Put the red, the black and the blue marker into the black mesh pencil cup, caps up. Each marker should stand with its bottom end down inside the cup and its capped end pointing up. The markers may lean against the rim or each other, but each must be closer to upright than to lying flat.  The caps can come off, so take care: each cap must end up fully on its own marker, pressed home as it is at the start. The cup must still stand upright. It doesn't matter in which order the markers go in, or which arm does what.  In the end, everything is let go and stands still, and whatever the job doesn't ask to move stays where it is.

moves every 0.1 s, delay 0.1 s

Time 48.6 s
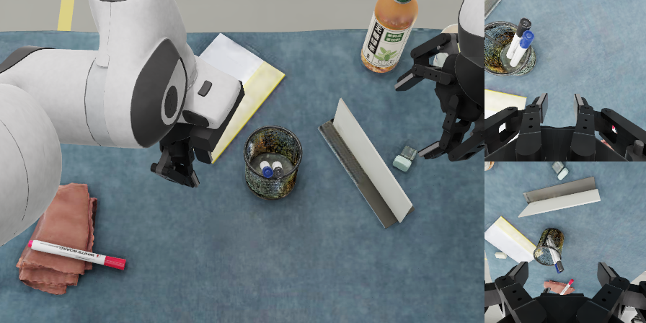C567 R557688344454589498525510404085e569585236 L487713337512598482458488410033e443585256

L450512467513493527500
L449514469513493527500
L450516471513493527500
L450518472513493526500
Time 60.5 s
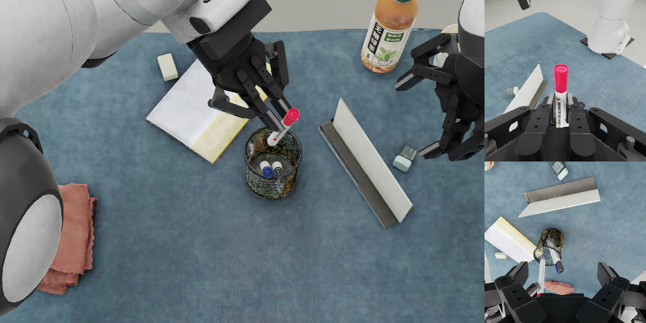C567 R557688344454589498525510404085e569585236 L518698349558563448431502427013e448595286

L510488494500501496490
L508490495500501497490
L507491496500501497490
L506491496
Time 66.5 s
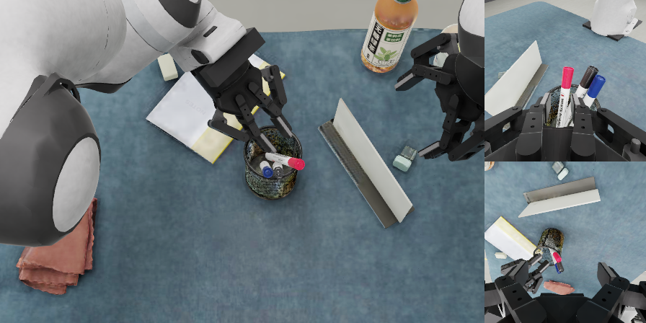C567 R557688344454589498525510404085e569585236 L517720353559560446430505429026e451605299

hold
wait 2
L499495501
L498491502
L493478506
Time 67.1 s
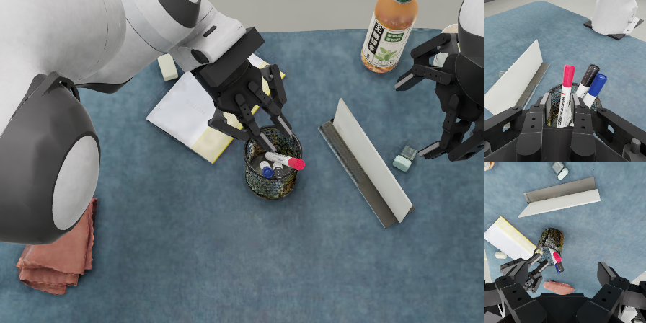C567 R557688344454589498525510404085e569585236 L517720353559560447430505428026e451605300

L489466508
L480449513500500500540
L472435516499500501540
L466429518499500503540
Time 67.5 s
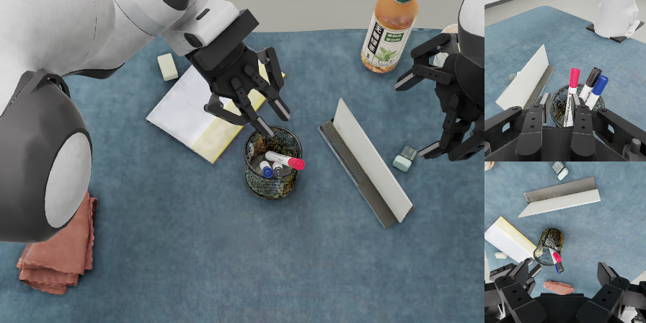C567 R557688344454589498525510404085e569585236 L516713358562559448431508428033e449604299

L461428518499501505540
L466442512499501506533
L472457506498502506521
L482477498498502506509
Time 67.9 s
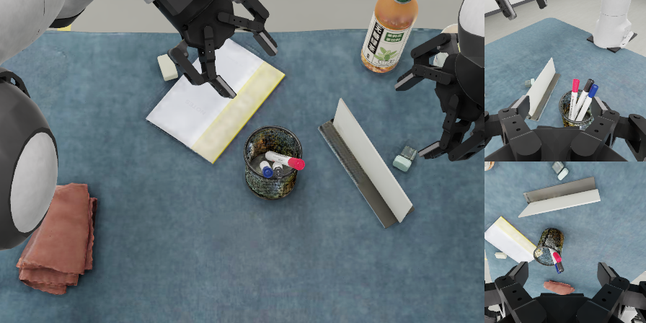C567 R557688344454589498525510404085e569585236 L508694366563558449432510427080e445601296

L488490493498502506500
L491497491497502506500
L491498490497502506500
L491498490497502506500
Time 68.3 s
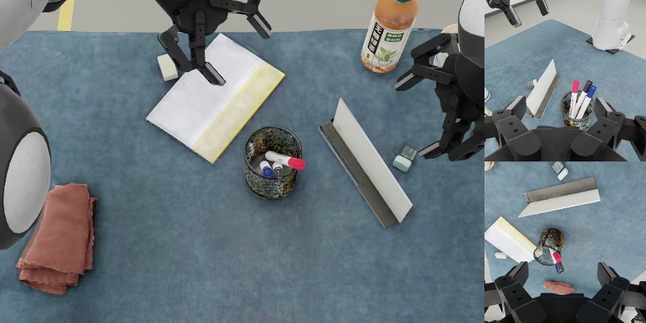C567 R557688344454589498525510404085e569585236 L506690367563559449432510427085e444600295

L491498491498502506500
L491498491498502506500
L491498491498501506500
L491498491498501506500
L491498491498501506500
L491498491498501506500
L491498491498501506500
L493497492498501505500
L495496493499501503500
L497496495
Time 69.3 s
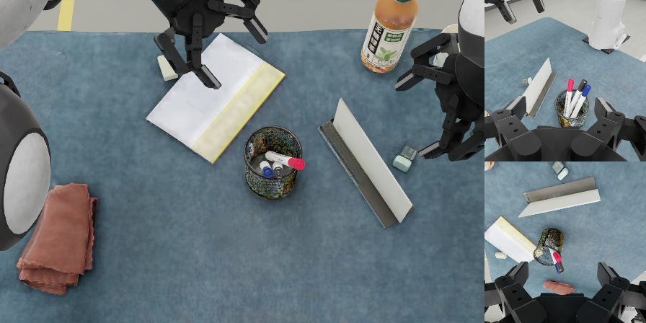C567 R557688344454589498525510404085e569585236 L505690366561560447431506428085e444600295

L498497496
L498498497
L498499497
L498499497
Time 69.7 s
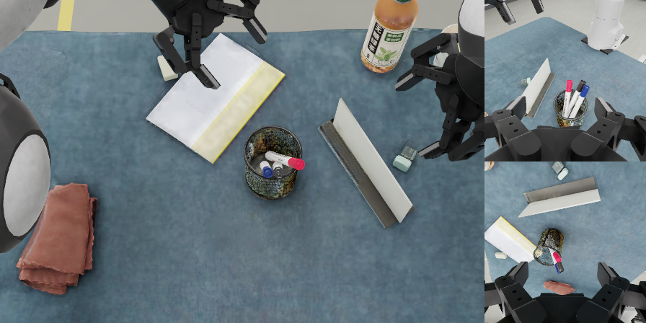C567 R557688344454589498525510404085e569585236 L504690366560560447431506428085e444599294

L499499497
L499499497
L499499497
L499499497
L499499497
L499499498
L499500498
L499500498
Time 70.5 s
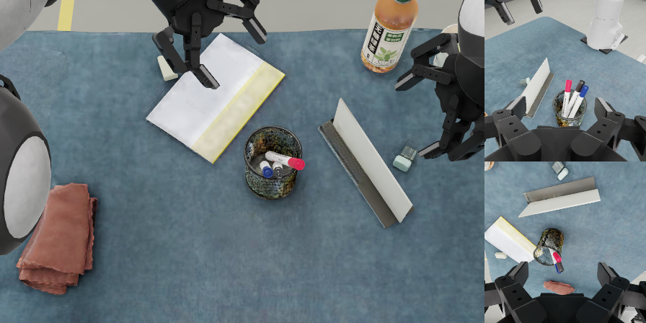C567 R557688344454589498525510404085e569585236 L504689365559561447431505428085e444599294

L499501498
L500501498
hold
hold
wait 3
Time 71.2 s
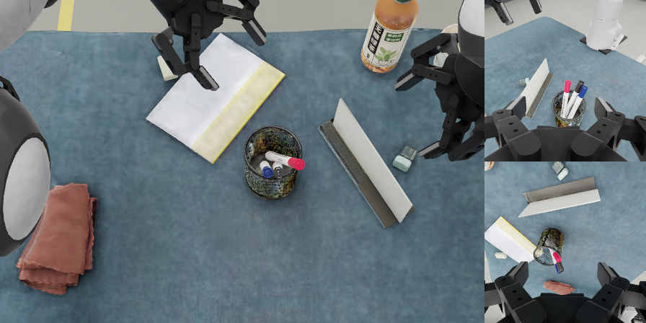C567 R557688344454589498525510404085e569585236 L504690365559560447431505428085e444599293

hold
hold
hold
hold
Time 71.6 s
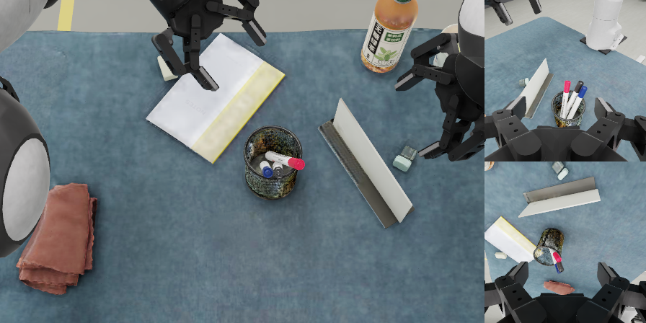C567 R557688344454589498525510404085e569585236 L504690365559560447431505428085e444599293

hold
hold
hold
hold
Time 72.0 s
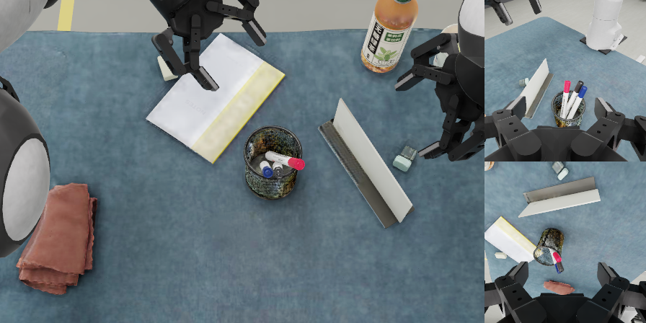C567 R557688344454589498525510404085e569585236 L504690365559560447431505428085e444599293

done
